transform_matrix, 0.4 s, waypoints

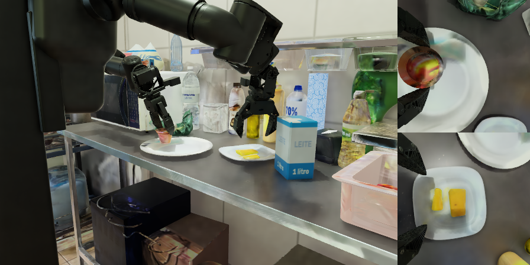R 445 -310 67, 12 21 -97, 88 -48 0, 95. L 330 22 57, 33 -7 -94, -20 -98 0, 78. Camera -396 -883 327, 69 69 -22, 71 -71 0
right matrix: 0.465 0.877 0.121 0.445 0.851 -0.480 0.213 -0.310 0.245 0.004 -0.969 0.067; gripper: 0.095
left matrix: 0.921 -0.204 0.330 0.330 -0.192 -0.979 -0.070 0.022 0.338 0.001 -0.941 0.057; gripper: 0.078

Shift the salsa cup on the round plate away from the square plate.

left matrix: 0.921 -0.199 0.334 0.320 -0.187 -0.980 -0.067 0.028 0.341 0.000 -0.940 0.049; gripper: 0.068
